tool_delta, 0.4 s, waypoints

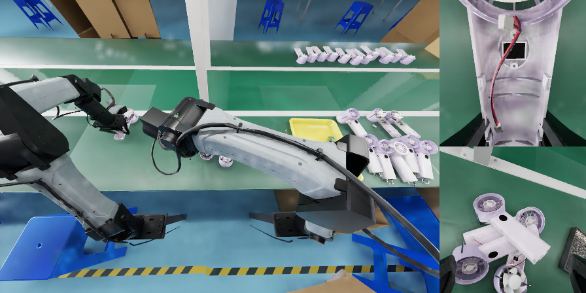R -25 363 244, 22 72 66, 92 -38 11, 98. L -457 501 331, 0 100 0, 100 0 1, 41. Camera 545, 2 89 46, 100 -2 0

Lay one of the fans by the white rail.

R500500500500500500500 L498501501500499500495
